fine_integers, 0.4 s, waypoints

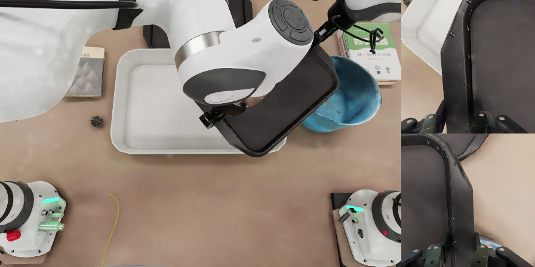R 480 -321 202, 0 21 -98, 65 -75 -16, 37. L 218 -31 262, -1 20 -98, 65 -74 -16, 38. Camera 1 3 860, 28 1 -96, 2 -100 0
48029,-32128,20227,-27608,-10118,-1030,3679,21788,-3089,26193,-27620,-10240,-924,3763

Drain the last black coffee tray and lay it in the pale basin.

47230,-29960,19327,-29305,-10080,-270,0,22403,1125,20292,-29301,-10138,-220,0
